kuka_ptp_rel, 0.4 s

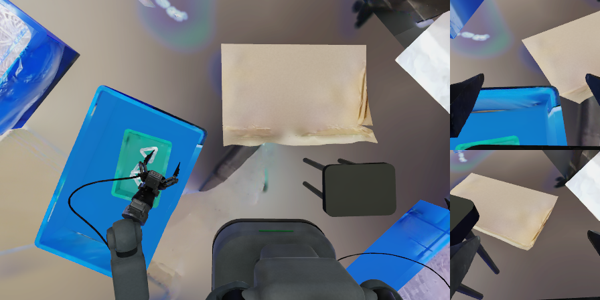R joints -126 39 109 92 42 -22 -75, 295 -584 542, 73 38 -57, 46 -89 0, 101. L joints 133 -28 -104 -113 -60 35 37, 421 442 534, 73 -34 -59, -44 -90 -1, 95. Camera 548 275 1615, -10 -3 -99, 0 -100 3

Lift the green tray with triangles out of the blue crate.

L: PTP_REL {A1 10.53, A2 -0.64, A3 -6.44, A4 2.94, A5 10.07, A6 -8.43, A7 9.71}
L: GRIP(76.8)
